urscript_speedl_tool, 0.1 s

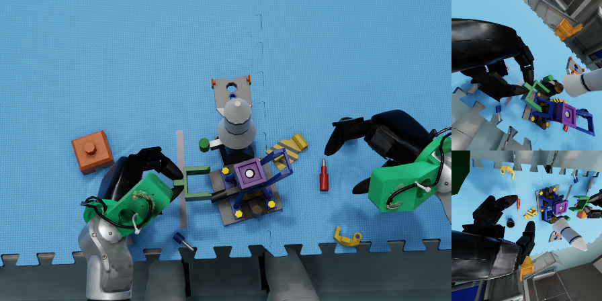R 171 880 240, -56 79 -26, -59 -15 79, 55, tips -5 50 136, -7 113 134, -43 38 56. L -74 938 229, 77 64 6, 9 -2 -100, 9, tips 11 -80 129, 11 -92 130, -37 -38 67. Camera 1040, 0 96 29, 100 0 0

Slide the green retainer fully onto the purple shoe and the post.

speedl(in_tool([-0.001, 0.073, 0.086, -0.21, 0.46, 0.49]), a=5) # right
rq_move(99) # right
set_thumb([-0.001, -0.010, 0.000]) # right
set_index([-0.002, 0.009, 0.001]) # right
set_middle([0.000, 0.000, 0.000]) # right
speedl(in_tool([0.000, 0.000, 0.000, 0.00, 0.00, 0.00]), a=5) # left
rq_move(255) # left
set_thumb([0.000, 0.000, 0.000]) # left
set_index([0.000, 0.000, 0.000]) # left
set_middle([0.000, 0.000, 0.000]) # left
